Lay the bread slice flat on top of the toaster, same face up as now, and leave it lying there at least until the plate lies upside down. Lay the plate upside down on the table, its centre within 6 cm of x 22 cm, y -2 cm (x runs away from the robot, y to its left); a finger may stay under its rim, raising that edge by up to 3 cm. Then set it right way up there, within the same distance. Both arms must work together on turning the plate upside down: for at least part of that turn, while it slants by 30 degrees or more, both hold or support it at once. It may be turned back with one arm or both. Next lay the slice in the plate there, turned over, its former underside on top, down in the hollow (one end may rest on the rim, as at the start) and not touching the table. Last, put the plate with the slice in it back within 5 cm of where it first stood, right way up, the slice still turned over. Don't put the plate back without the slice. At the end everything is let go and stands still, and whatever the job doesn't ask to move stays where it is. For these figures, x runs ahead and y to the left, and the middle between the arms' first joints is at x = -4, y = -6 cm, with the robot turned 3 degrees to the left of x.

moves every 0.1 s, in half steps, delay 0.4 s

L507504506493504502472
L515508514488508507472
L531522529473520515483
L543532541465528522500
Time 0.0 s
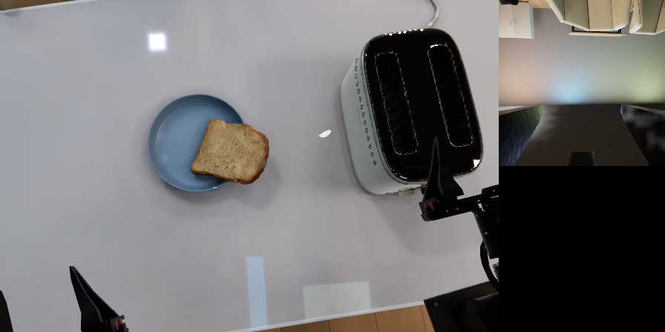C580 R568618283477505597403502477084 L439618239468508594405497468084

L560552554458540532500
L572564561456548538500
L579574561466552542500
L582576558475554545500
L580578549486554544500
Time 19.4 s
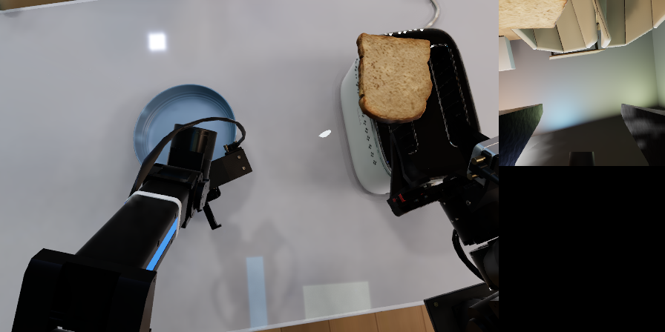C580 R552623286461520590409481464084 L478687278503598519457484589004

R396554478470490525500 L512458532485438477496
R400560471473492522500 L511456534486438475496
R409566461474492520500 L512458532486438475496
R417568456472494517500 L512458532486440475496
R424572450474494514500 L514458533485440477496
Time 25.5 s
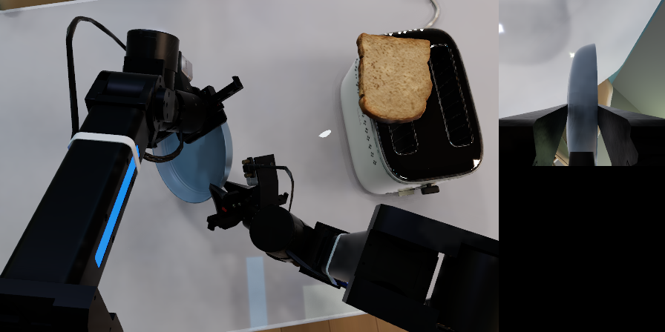C580 R487673272433552553429435473030 L491658297546587518420549465004

R586500474528496452490 L561476452527498445496
R586506474528496452490 L560484448528498443496
R586512474530496450490 L560488448530498444496
R581514477529498454490 L555494451529500448496
R574516479526498457490 L552496452528500450496
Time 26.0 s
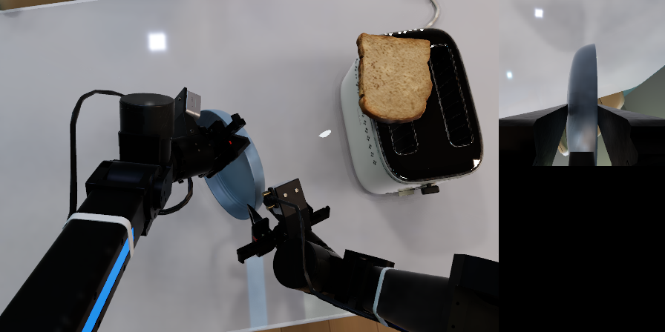C580 R505671263449563559415468459030 L501653286570563535444578471004

R552510485521498470490 L539492465521502462496
R534506491514498481490 L526488474516502471496
R515512498508500492490 L516498486511504484496
R505524497 L511516489506504491496
R499524498 L508518492504504495496
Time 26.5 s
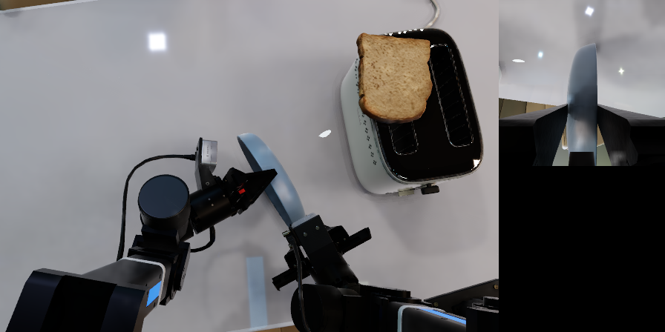C580 R523676256469566569412509453030 L512656275584527547478596485004

R497520497 L506518493502504494496
R496516493494496500490 L505516491
R492512490489496501490 L503516490494502498496
R491512487489496501490 L503516488492502500496
R491512487489496501490 L501516488492502500496
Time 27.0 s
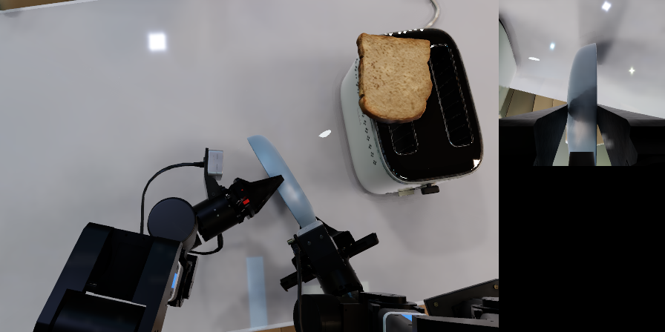C580 R527678257475561575412518455029 L514658273586515549486599493004

R491512487489496501490 L501516488492502500496
R493512488489494501490 L503516488492502500496
R493512488489494501490 L503516488492502500496
R491512487489496501490 L501516488492502500496
R491512487489496501490 L503516488492502500496
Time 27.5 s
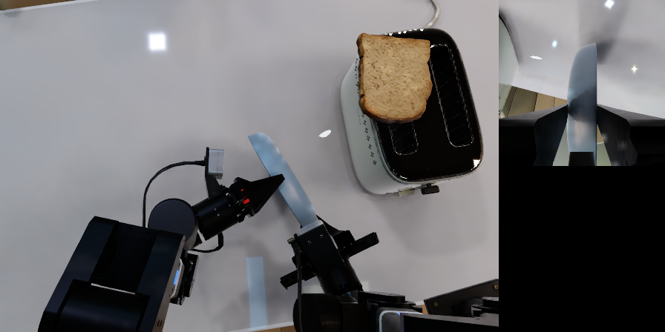C580 R527678257475560576412519456029 L514658274586514549487599495004

R491512487489496501490 L503516488491502502496
R492512485489494501490 L503516488491502502496
R492512485489494501490 L501516488491502502496
R491512487489496501490 L501516488492502500496
R491512487489496501490 L501516488492502500496
R492512485489494501490 L503516488492502500496
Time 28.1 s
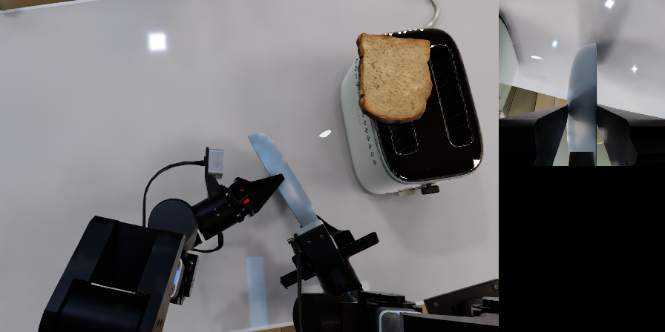C580 R527678257475560576412519456029 L514658274586513549487599495004

R492512485489494501490 L503516488492502500496
R492512485489496501490 L503516488492502500496
R492512485489496501490 L501516488492502500496
R494512486489494501490 L501516488492502500496
R491512487489494501490 L503516488492502500496
R491512487489494501490 L503516488491502502496
R492512485489494501490 L503516488491502502496
R492512485489494501490 L503516488491502502496
R491512487489494501490 L501516488492502500496
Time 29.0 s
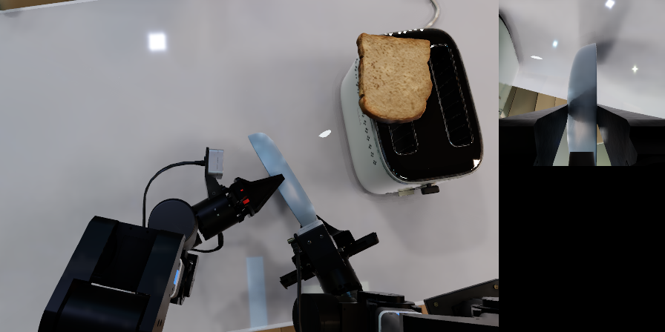C580 R527678257475560576412519456029 L514658274586513549487599495004

R491512487489494501490 L501516488492502500496
R488512484490494497507 L496516484491502502514
R484512481491496494500 L491516481491502502500
R475512477497496487500 L476518473491502504500
R473512476501498480500 L462514473492502506492
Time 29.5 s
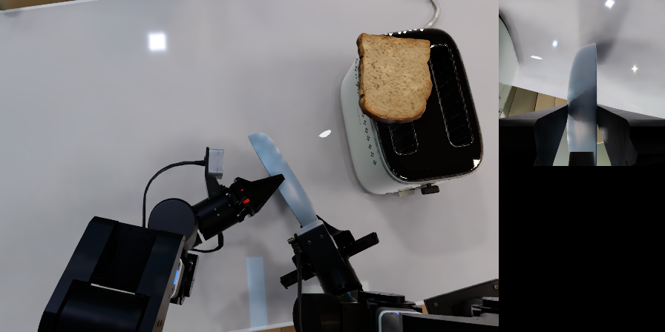C580 R527678257475560576412519456029 L514658274586514549487599495004

R473512476504498476500 L454516471494502507490
R479512480505500474500 L457520468494502507495
R486512482503500480500 L470516473496502505500
R495512486500500484500 L481514478495502505500
R503512490496500491500 L492510485
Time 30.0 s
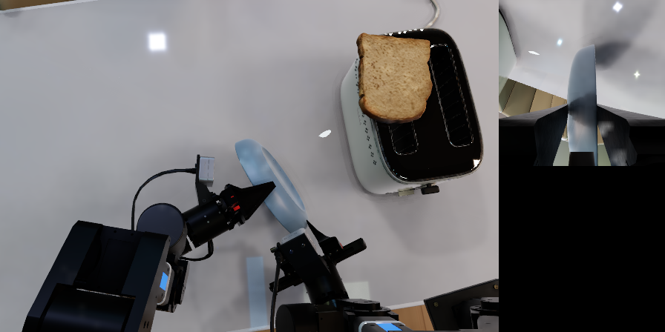C580 R522679255480559578416530455029 L509660270586517548485598491010

R504510493495500495500 L497508489
R506510493495500496500 L501506490
R506510493495500496500 L500506492
R505510495495500496500 L500506492
R505510495495500496500 L500506492
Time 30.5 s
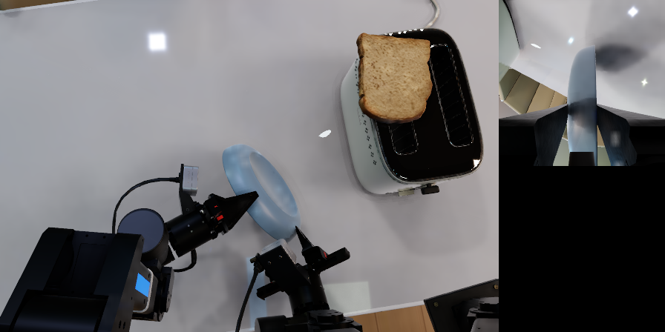C580 R519680253486557581420541457029 L504662267585521548481598490009

R505510495493500496500 L500506492
R505508495493500496500 L500506492
R505510495493500496500 L500506492
R505510495492500498500 L500504494
R504508495494500498500 L500504494
R505508495494502498500 L500504494
R505508495494502498500 L499504496
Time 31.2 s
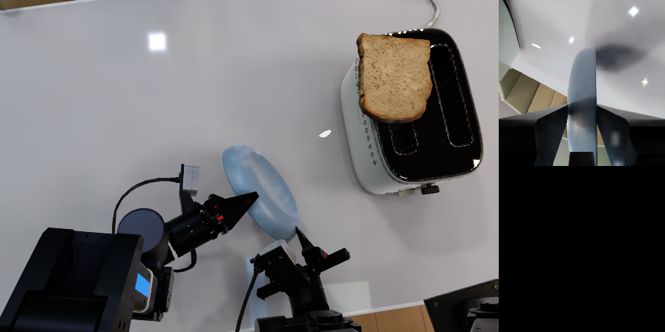C580 R519680253486556581420542457029 L504662267585521547481598490009

R505508495494502498500 L501504496
R505508495494500498500 L501504496
R505508495494500498500 L501504496
R504508495494500498500 L500504494
R504508495494500498500 L500504494
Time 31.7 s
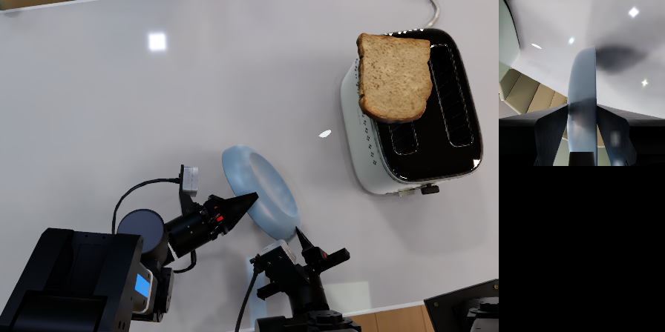C580 R519680253486557581420542457029 L504662267585521547481598490009

R505508495494500498500 L501504496
R505508495494500498500 L501504496
R504508495494500498500 L501504496
R505508495495502496500 L501504496
R505508495495502496500 L501504496
R505508495494500498500 L502504494
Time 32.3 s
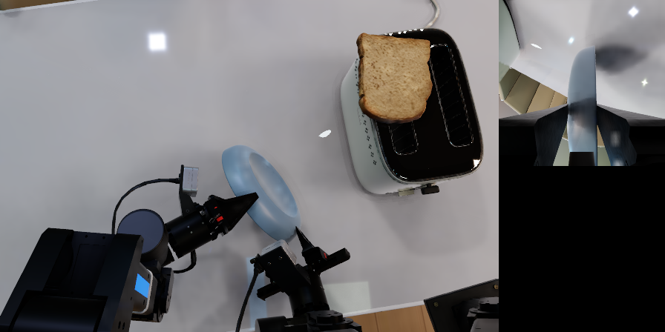C580 R519680253486557581420542457029 L504662267585521547481598490009

R505508495494500498500 L499504496
R504508495494500498500 L501504496
R504508495494500498500 L501504496
R504508495494500498500 L501504496
R504508495494500498540 L501492496498500499540
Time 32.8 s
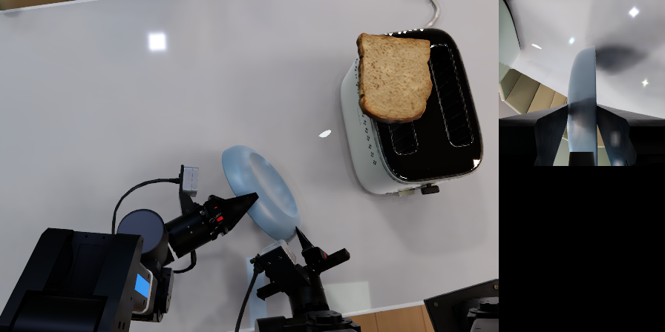C580 R519680253486557581420542458029 L504662267585521547481598490009

R505508495494500498540 L501480498498500501540
R505500491496500499530 L498476501499500502540
R502490484498502499511 L496482501499498504531
R505476466 L490486497498498506518
R510468455496504501500 L490488497498498506507
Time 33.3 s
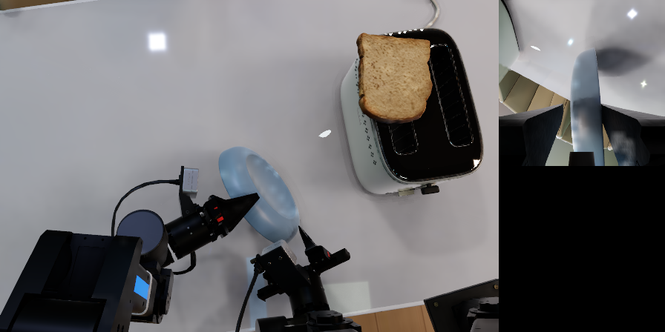C580 R519680252486558581420541457040 L504662266586522547481598489021

R535466470484512498500 L477502494497496510500
R553466488474520495500 L468514487496494514500
R575478512454528500500 L453532481493492519500
R592488529439532504500 L444546476492492523500
R578484540435524524500 L440560477491490525500
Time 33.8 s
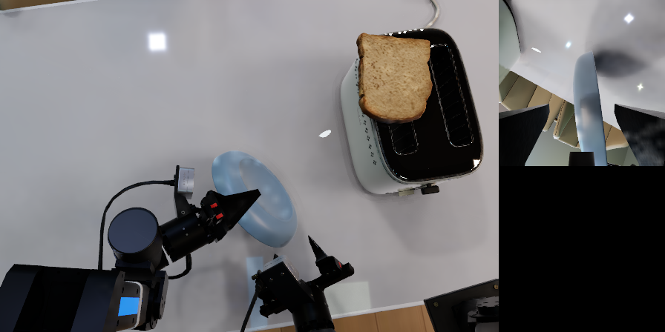C580 R520677245487561578421541455069 L502657265584526547479597485071

R555474540443514542500 L444568476491492525500
R528450555474502557500 L450576478492496523500
R512430570501494565500 L454582477492500521500
R514410585530492556500 L462584479495502517500
R519394590549494547500 L468586481496502515500
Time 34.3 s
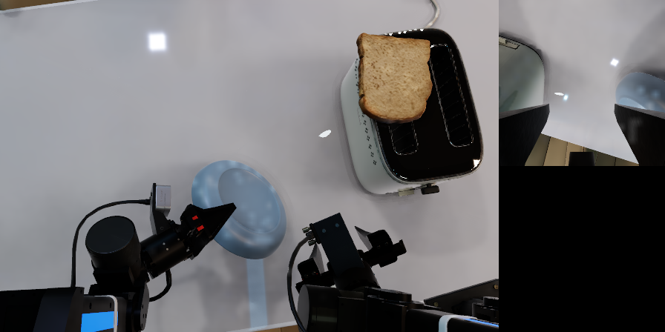C580 R539671251495586550409516463069 L491666259577541549467591474072

R531384585562500531500 L475584487499502512500
R541380579567504520500 L479582492501502511500
R554376569570510509500 L484568498504502507500
R563372559572514501500 L490554499505502505500
R561382542566516495500 L495534503505500505500
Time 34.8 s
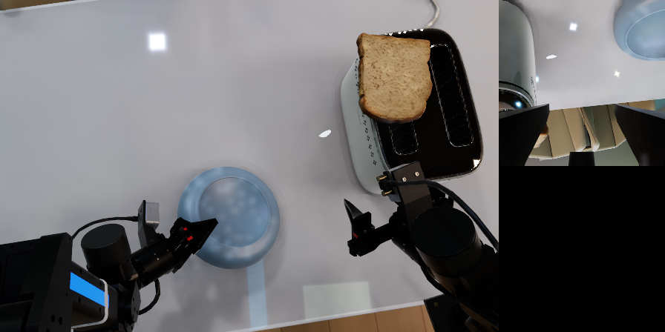C580 R546653269460569560409480463069 L482686254570555545457583466072

R557392528558516493500 L497522503
R540420513541512495500 L499510504
R528440505530508496500
R512466501517502498500
R502478501511500499500
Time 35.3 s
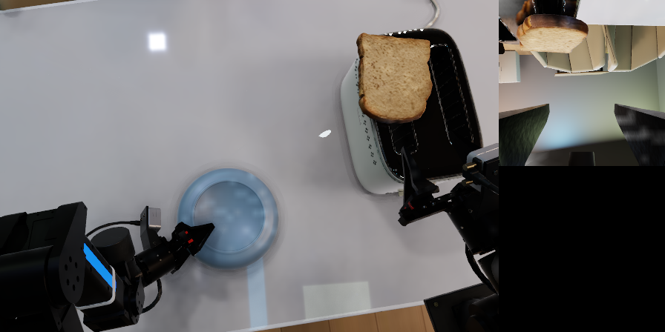C580 R560630283467531589406494467069 L479700252568558545453581465072

R496484499506498502500
R496484499
R500486500
R500486500
R498484499
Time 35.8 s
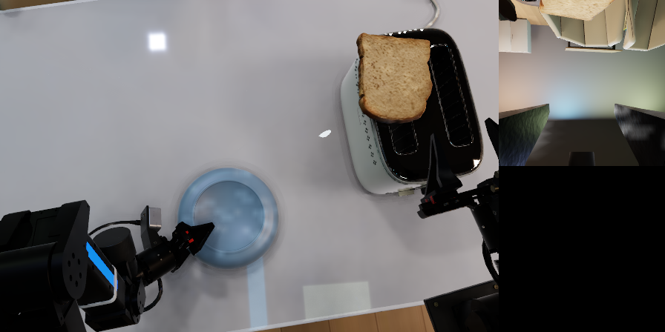C580 R566620285474515595404504473069 L479701253568558545453581466072

R498484499
R498484499
R498484499
R500484500
R500484500
R498486499
R498486499
R498484499
R498484499
R500484500
R500484500
R498486499
R498486499
R498484499
R498484499
R498484499
R500484500
R500484500
R498484499 L500492500501500498500
R498484499 L500486500
R500484500 L503466503504500495500
R500484500 L505450504505502491500
R498484499 L511428507508500486500
R498484499 L516416509509500484500
R498484499 L523408515509500482500
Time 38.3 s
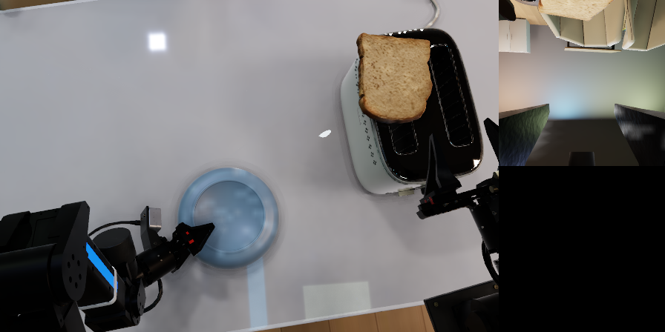C580 R566620284474515595404504473069 L479700253567558546452581467072

R498484499 L528406518510500480500
R498484499 L535408522510502480500
R498484499 L539410525510502480500
R500484500 L544416529510500480500
R500484500 L547420532509498482500
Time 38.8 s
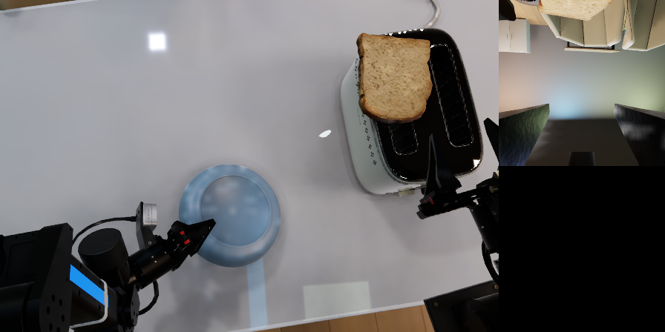C580 R566620284474515595404504473069 L482683255572549549460587473072

R500484500 L549428534509498482500
R498484499 L546436537509498484500
R498484499 L538450535506496485500
R498484499 L533460532505496489500
R498484499 L522474525504496493500
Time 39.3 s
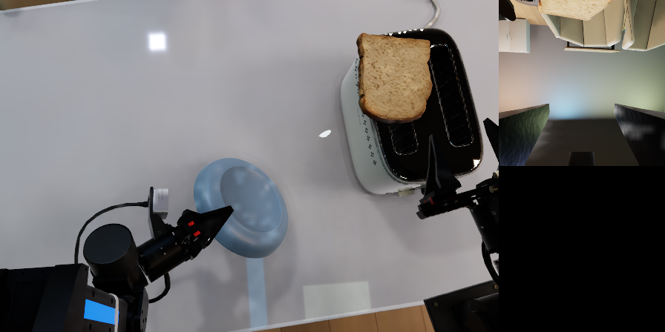C580 R566620284474515595404504473070 L491665259578535551471594480072

R500484500 L514480518504496495500
R500484500 L505488512
R498484499 L500492508
R498484499 L498494508
R500484500 L498494506
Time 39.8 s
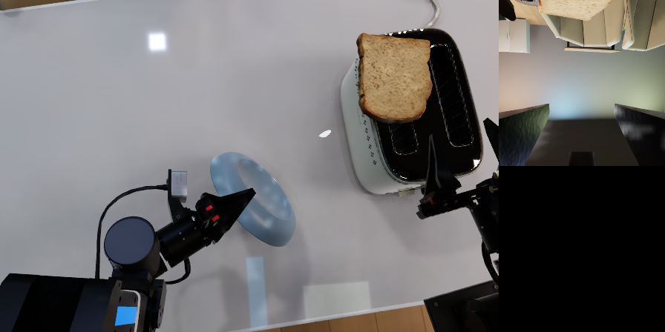C580 R566620284474515595404504473070 L501655266581525553480597485072

R500484500 L498494506
R500484500 L498496506
R500484500 L498494508
R500484500 L498494506
R498486499 L498496506
R498486499 L498496506
R498486499 L498494508
R498486499 L498496506
R498486499 L498496506
R498486499 L498496506
R498486499 L498496506
R498488499 L498496506
R498486499 L498496506
R498486499 L499496504
R498488499
R498488499
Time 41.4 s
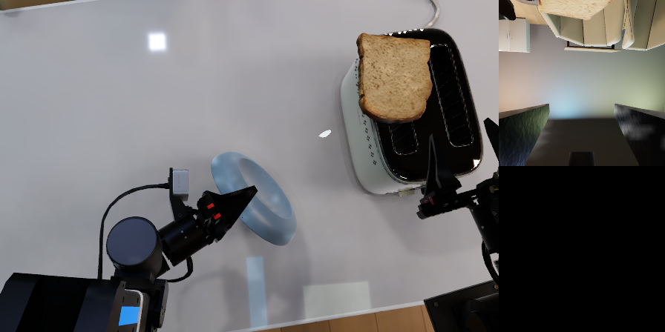C580 R566620284474515595404504473070 L501654266581524554481597485072

R498488499
R498488499
R498488499
R498490499
R498492499
R500494500
R500494500 L499510502500500500460
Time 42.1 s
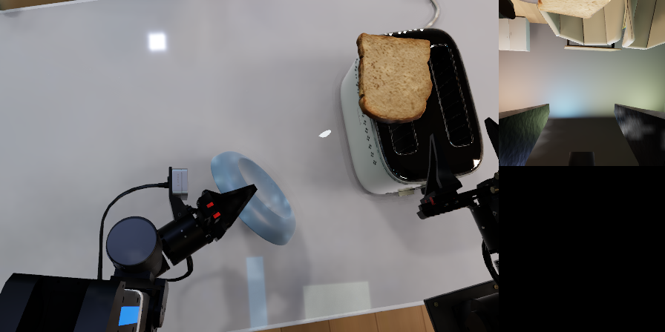C580 R566619284474514595404504473070 L501654267581524554481597486072

R498494499 L501518502500498500460
R498494499 L508516508500496500460
R500494500 L515506512500494500460
R500494500 L518502517502494499472
R500494500 L518500519502494499490
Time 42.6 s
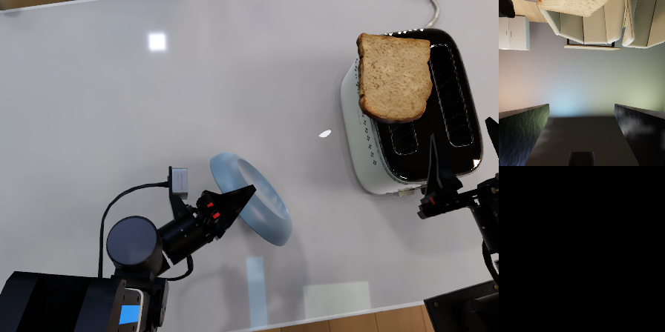C580 R565619284474514596404504473070 L501655267580524555481597486049

R500494500 L521494520504494499495
R500494500 L521490520504494499495
R498494499 L518488517504496499495
R498494499 L511488513
R500494500 L506490508
